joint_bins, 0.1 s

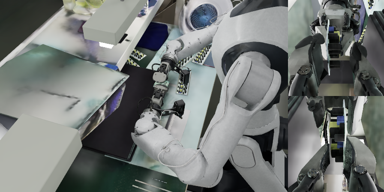R joints -61 -46 38 -86 -136 18 -55, 336 -27 162, 0 100 -1, 1 1 100, 17. L joints 64 -51 -35 -86 139 23 50, 308 7 158, 0 -100 0, -1 0 -100, 30. Camera 90 878 1044, 23 -66 -72, -94 -33 0

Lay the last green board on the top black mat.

128 128 128 128 128 128 128 0 128 128 128 128 128 128 128 64
